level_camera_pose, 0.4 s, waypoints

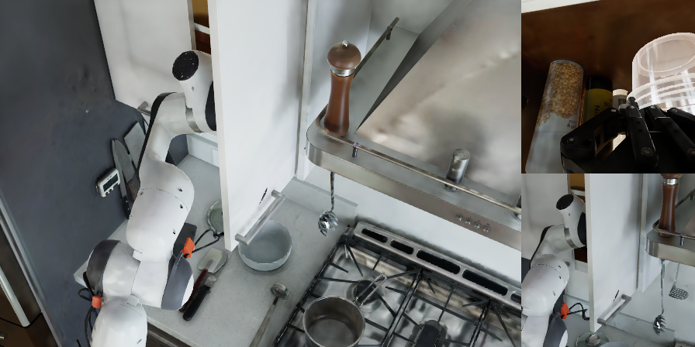R -2 1129 1299, 47 71 53, -75 0 66, 7. Camera 1753, 0 74 67, 100 0 0
R499782575547571553425500566007

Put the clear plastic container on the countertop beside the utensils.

R486778539559569541443500582000
